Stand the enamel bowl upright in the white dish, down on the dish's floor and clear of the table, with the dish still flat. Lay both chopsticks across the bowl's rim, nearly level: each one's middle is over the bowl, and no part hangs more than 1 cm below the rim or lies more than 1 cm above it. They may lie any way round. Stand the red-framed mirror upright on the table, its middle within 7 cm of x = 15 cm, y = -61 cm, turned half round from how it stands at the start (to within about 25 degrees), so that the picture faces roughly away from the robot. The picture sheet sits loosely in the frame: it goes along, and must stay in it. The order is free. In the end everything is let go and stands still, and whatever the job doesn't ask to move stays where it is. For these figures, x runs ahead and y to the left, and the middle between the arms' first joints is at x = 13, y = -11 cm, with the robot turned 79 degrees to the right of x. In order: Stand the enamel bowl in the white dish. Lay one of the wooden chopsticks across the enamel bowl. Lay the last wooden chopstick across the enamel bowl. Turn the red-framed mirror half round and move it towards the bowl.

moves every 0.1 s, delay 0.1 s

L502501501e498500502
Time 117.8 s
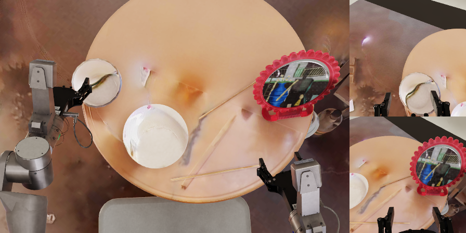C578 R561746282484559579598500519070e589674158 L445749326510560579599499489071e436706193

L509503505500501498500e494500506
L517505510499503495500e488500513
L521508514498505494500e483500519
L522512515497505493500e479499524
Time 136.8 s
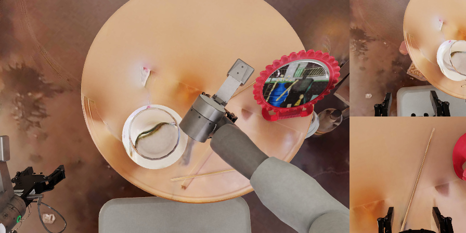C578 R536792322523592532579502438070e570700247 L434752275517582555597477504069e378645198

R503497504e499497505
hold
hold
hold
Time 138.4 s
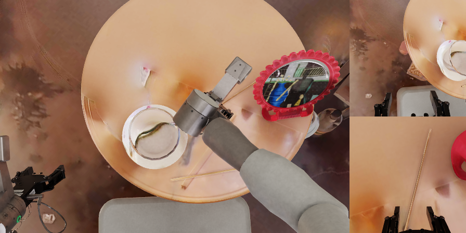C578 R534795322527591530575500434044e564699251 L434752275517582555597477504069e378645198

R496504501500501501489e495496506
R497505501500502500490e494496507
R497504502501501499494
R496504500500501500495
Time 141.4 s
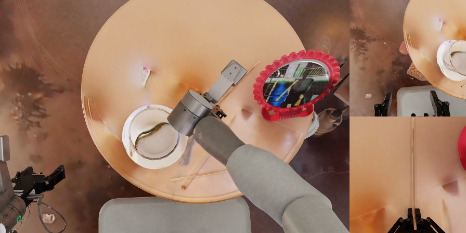C578 R532800323528592529573500432004e559697253 L434752275517582555597477504069e378645198

R499479497500494500500
R498472494500489500500
R497469491501485500500
R496469488501483500500
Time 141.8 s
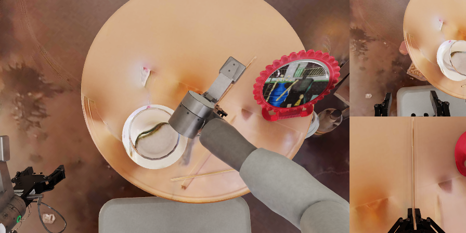C578 R531790320523592532582500442004e570698251 L434752275517582555597477504069e378645198

R496469487501483500500
R497470488501483500500e535493502
R497475491500486500500e528491504
R499479494501489500500
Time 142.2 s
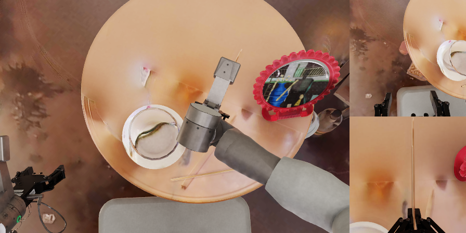C578 R529779315515592537593500463004e582697249 L434752275517582555597477504069e378645198

R500488497501494500500
R501497499
hold
hold
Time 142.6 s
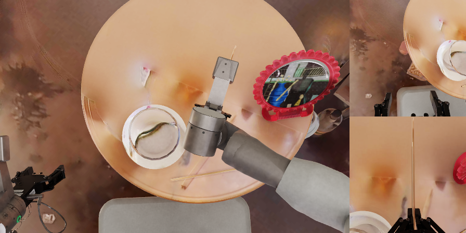C578 R529776315513592538595500467004e586696250 L434752275517582555597477504069e378645198

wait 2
R497499496500497500500
R493498492500495500500
R484498483500490500500
R478498476500485500500
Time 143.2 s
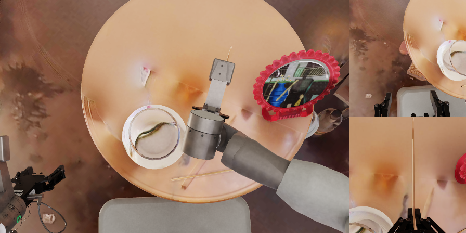C578 R525775312510592539597500475004e586696249 L434752275517582555597477504069e378645198

R474498472500484500500
R475498472500484500500
R482498479500488500500
R481498480500488501500
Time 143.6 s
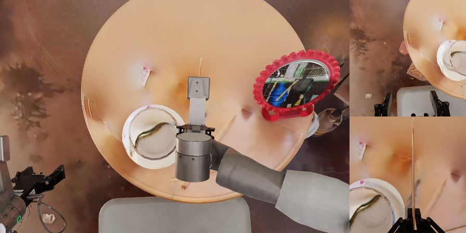C578 R516775302502592540600499496004e586696248 L434752275517582555597477504069e378645198

R478497477500486500500
R482498480500489500500
R480498480500488501500
R477497477500485501500
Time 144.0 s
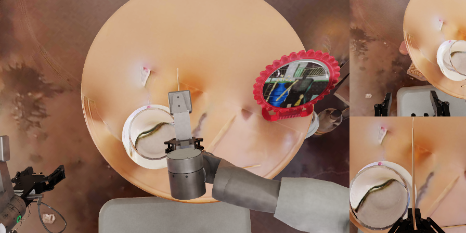C578 R508774294495592540599499513004e586696248 L434752275517582555597477504069e378645198

R482497481500488500500
R484498485500488500500
R484498485500487501500
R486498487500489501500
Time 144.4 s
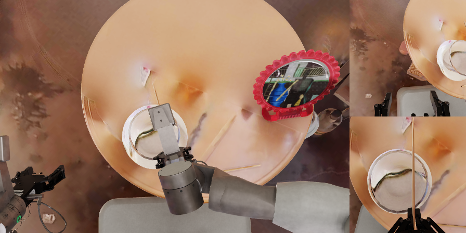C578 R500774287488592538595500532004e585696249 L434752275517582555597477504069e378645198

R490503491500488500500
R492506493501486500500
R497505496501490500500
R501506499500494500500
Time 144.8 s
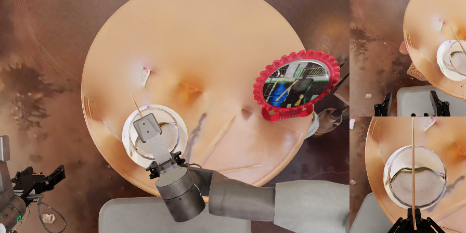C578 R497775283481592535588500547004e586695251 L434752275517582555597477504069e378645198

R501507501500496500500
R502507502500497499500
R501507501500496500500
R500504501
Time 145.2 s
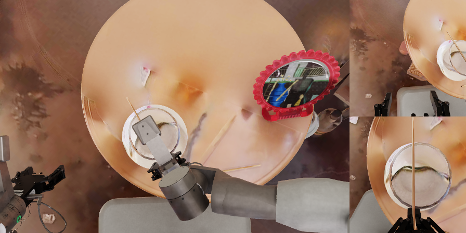C578 R496778283478592534585501553004e586694252 L434752275517582555597477504069e378645198

R502504501
R501505501
R500504500
hold
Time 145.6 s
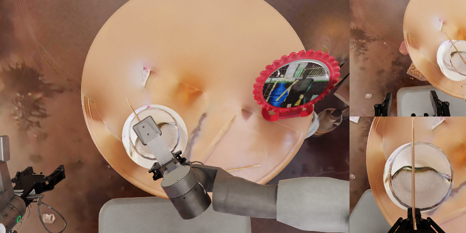C578 R497779284479592534585500553004e587694252 L434752275517582555597477504069e378645198

hold
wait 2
R500501499500500500514
R500501500500500500511
R500500500500500500507
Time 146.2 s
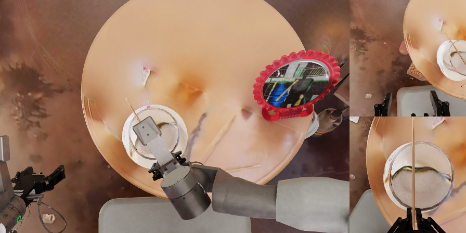C578 R497780284479592534585500553014e586694252 L434752275517582555597477504069e378645198

hold
hold
hold
R501491500500500500510
R502483500500500500510
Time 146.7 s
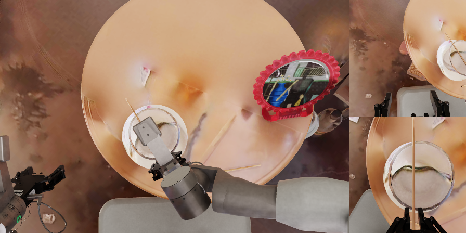C578 R497779283479592534585500553018e587694252 L434752275517582555597477504069e378645198

R506476501501500500507
R510474502
R507484501
R503494502
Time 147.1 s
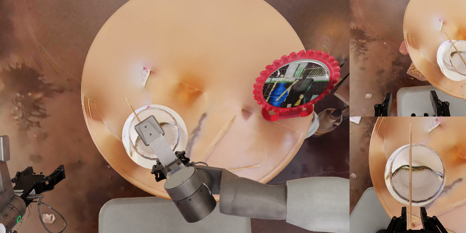C578 R499770283479591534584500554024e590692252 L434752275517582555597477504069e378645198

R502499501
R501499501
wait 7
R505500500500498500500
R509501500500495500500
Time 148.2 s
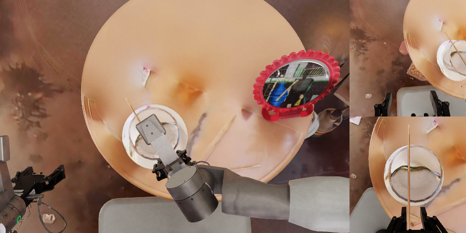C578 R500770283478591534584500554024e593691253 L435752275517582555597477504069e378645198

R519504499500490500500
R527505498500486500500
R533511498500483499500
R532515498500482499500
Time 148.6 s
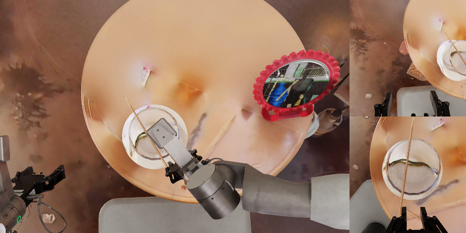C578 R508772282471591529572501570024e602684254 L435752275517582555597477504069e378645198

R532519498500482499500
R532521499501482499500
R532522500501483499500
R531523499500483499500
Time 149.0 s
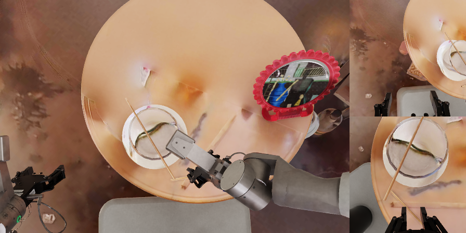C578 R519780279464591520550501586024e609676255 L435752275517582555597477504069e378645198

R527521500500482499500
R524519500500483499500
R515512501501490499500
R511512501501489499500
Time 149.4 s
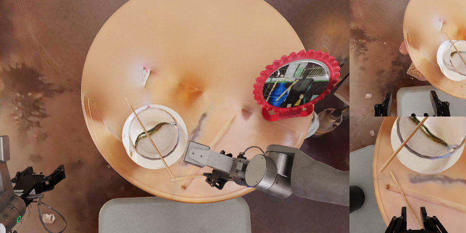C578 R527786279461591512531500595024e611672257 L435752275517582555597477504069e378645198

R507513499500485500500
R507511501500490499500
R505509501500490499500
R503509499500487500500
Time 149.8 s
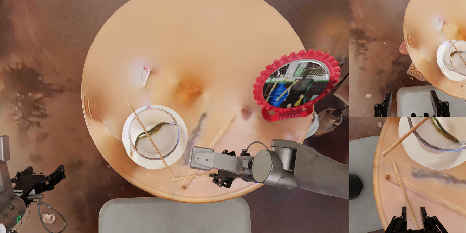C578 R529790278459591505513501599024e610671259 L435752275517582555597477504069e378645198

R504509500500489500500
R503506500500494499500
R503505500500493499500
R502506499500488500500
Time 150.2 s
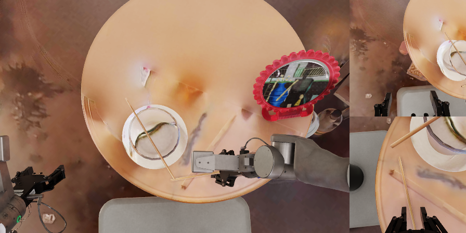C578 R530793278458591500501501600024e607671262 L435752275517582555597477504069e378645198

R503507500500488500500
R503506500500489500500
R503505500500489500500
R503504500500494499500
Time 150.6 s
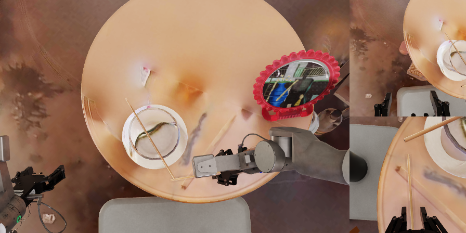C578 R531795278458591493484501599024e605671264 L435752275517582555597477504069e378645198

R502502500
R501501499
hold
hold
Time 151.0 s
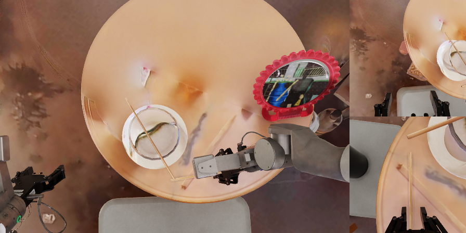C578 R531795278459591492483501599024e604671265 L435752275517582555597477504069e378645198

R501501499
R501501499
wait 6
R500502499
R500505498
R500506497
R500507498
R500507498500501500500
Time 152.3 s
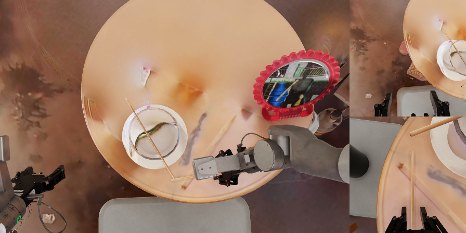C578 R531797277459591492483501598024e603672265 L435752275517582555597477504069e378645198

R500506498
R499505499
R499505500
R499505500
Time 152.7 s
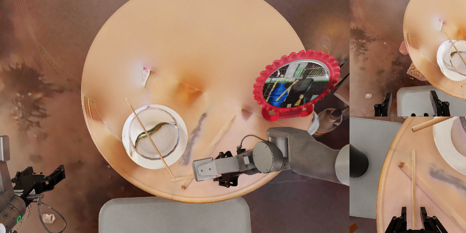C578 R531799277459591492483501599024e602673264 L435752275517582555597477504069e378645198

R499505500
R500500500
R500500500
hold
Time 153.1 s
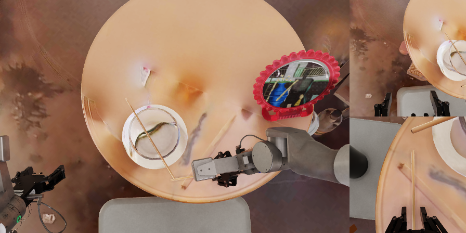C578 R531800277459591492483501599024e602673265 L435752275517582555597477504069e378645198

hold
hold
R499500500500500501494
R499500500500500501494
R500501500500500500489
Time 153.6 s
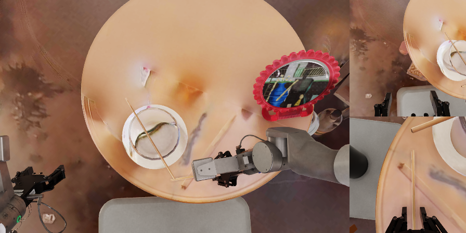C578 R531799277459591492483501599020e602674264 L435752275517582555597477504069e378645198

R500502500500500500489
R500502500500500500491
R500502500500500500493
R500502500500500500495
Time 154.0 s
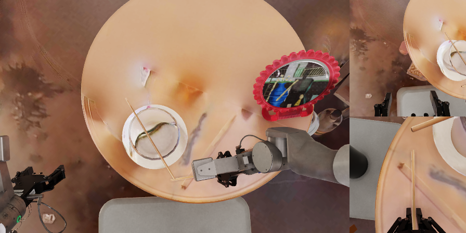C578 R531800277459591492483501599005e601674264 L435752275517582555597477504069e378645198

R500501500500500500495
hold
hold
R503494500500501500504
R505487500
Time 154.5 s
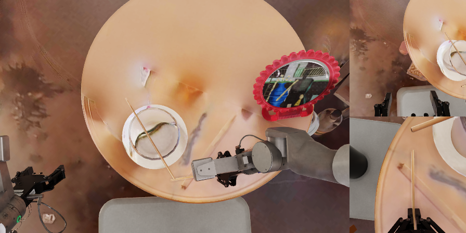C578 R531800277459591492483501599004e603672264 L435752275517582555597477504069e378645198

R509473502500505500500
R513464504500508500500
R510462506501512500500
R506464509501516501500
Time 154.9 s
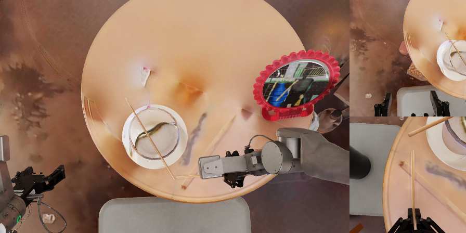C578 R535788278459591497494501600004e611666261 L435752275517582555597477504069e378645198

R502466507500518501500
R501468508500519500500
R491473510501518501500
R484478513501518501500
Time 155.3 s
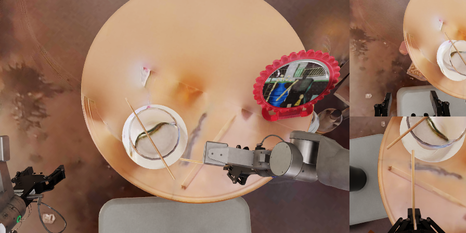C578 R535776281460591508521501598004e617662257 L435752275517582555597477504069e378645198

R474486513500516501500
R468493514500514501500
R469496511500511501500
R471498512500511501500
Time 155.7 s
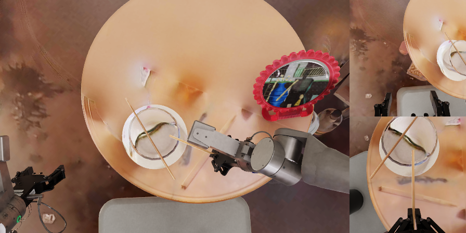C578 R525772287462591517542501591004e614666258 L435752275517582555597477504069e378645198

R468498514500513501500
R469498513500512501500
R468498513500511500500
R467499515500513500500
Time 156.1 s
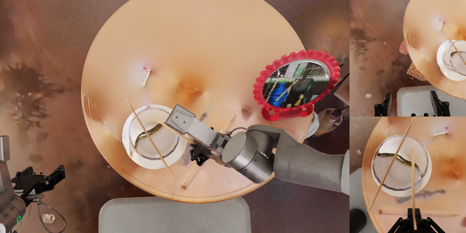C578 R514771294466591523558501582004e605674261 L435752275517582555597477504069e378645198

R468498513500512501500
R471501511500513501500
R473503512500513500500
R475503509499511501500
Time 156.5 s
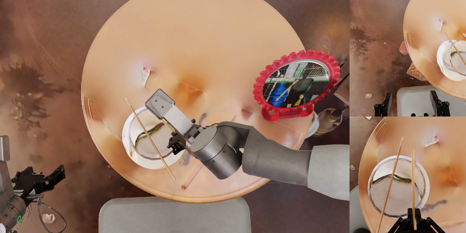C578 R502772300471591530572500569004e595682262 L435752275517582555597477504069e378645198

R481505507500510501500
R487507506500510500500
R488508504499509500500
R492505504500506500500
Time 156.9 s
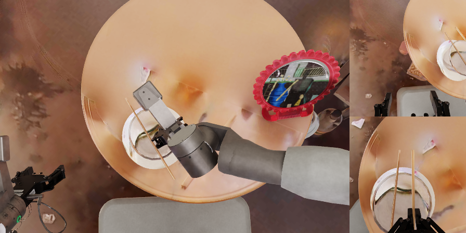C578 R496774303475591533581501558004e586687262 L435752275517582555597477504069e378645198

R495505502500504500500
R497506501500503500500
R498506501500503500500
R499506502
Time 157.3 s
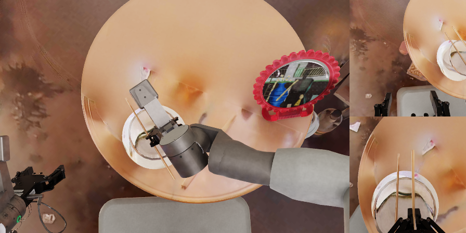C578 R494776303477591534584501555004e583689261 L435752275517582555597477504069e378645198

R500506502
R500506501
R500505500
R500503499
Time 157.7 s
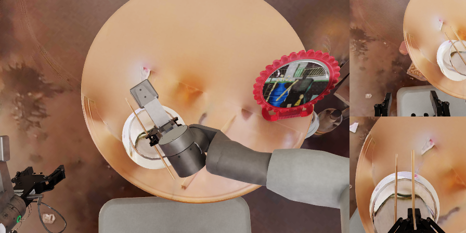C578 R494778303477591534584501554004e582689261 L435752275517582555597477504069e378645198

hold
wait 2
R500500500500501500514
R500500500500501500512
R500500501500500500508
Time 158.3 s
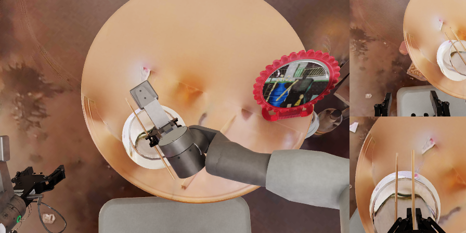C578 R494779303477591534584501554014e581689260 L435752275517582555597477504069e378645198

hold
hold
hold
R501488501500500500508
R502477501500500500508
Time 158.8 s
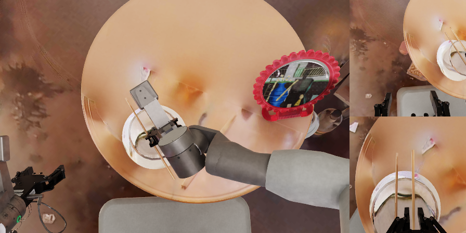C578 R494778303477591534584501554017e583689261 L435752275517582555597477504069e378645198

R507468506501500501510
R512466510501500501506
R510479508
R503492504
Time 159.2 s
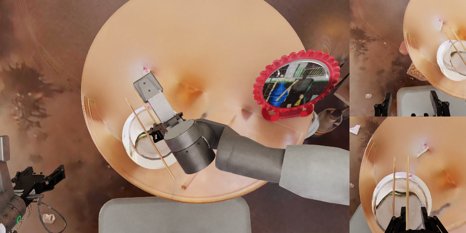C578 R498766305476591535584501554027e587686262 L435752275517582555597477504069e378645198

hold
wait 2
R506498504501502499500
R511497509502504498500
R519496518504508497500
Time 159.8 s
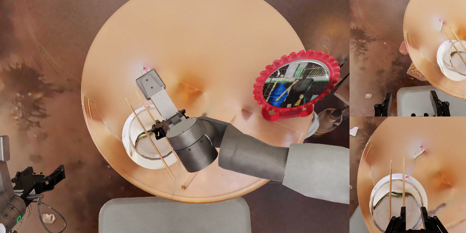C578 R500766307479591537585499552027e588686262 L435752275517582555597477504069e378645198

R525495523505510496500
R521496519504508497500
R521496519505508497500
R525496522506510496500
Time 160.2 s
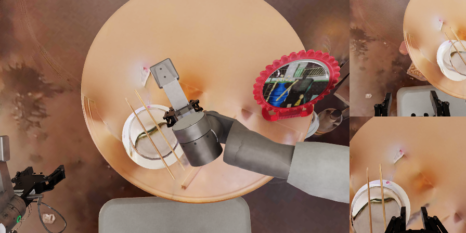C578 R509764315488589545591491541027e590685261 L435752275517582555597477504069e378645198

R527496524506510496500
R527495524506510496500
R528495525506510495500
R527495524506510496500
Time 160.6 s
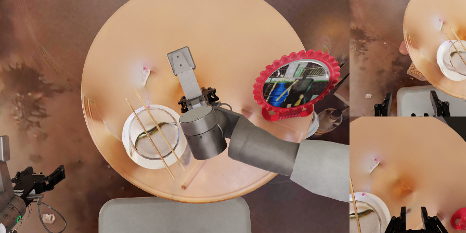C578 R520762324501585553595482526027e591685261 L435752275517582555597477504069e378645198

R528492523506510496509
R529489522507511495509
R527489520506510496506
R531483517507511496510
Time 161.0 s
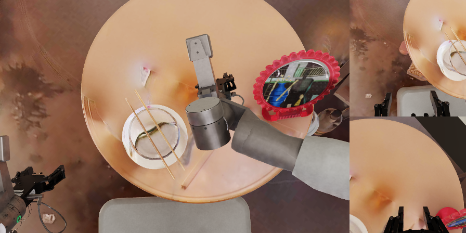C578 R532758332515580558596475511035e592686260 L435752275517582555597477504069e378645198

R540476517509514494509
R541472515509515494514
R540470514509514494510
R545478504507519495513e450561422
